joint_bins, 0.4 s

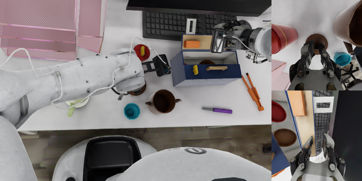R joints -143 36 117 -95 -52 -15 4, 511 -294 147, 49 33 -80, 85 2 53, 31. L joints 24 -67 2 -91 31 -3 -53, 354 -24 31, 10 -36 -93, -97 -26 0, 14. Camera 151 189 851, 20 -24 -95, -4 -97 24

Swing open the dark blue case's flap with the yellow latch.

158 119 123 108 141 95 147 64 128 128 128 128 128 128 128 72
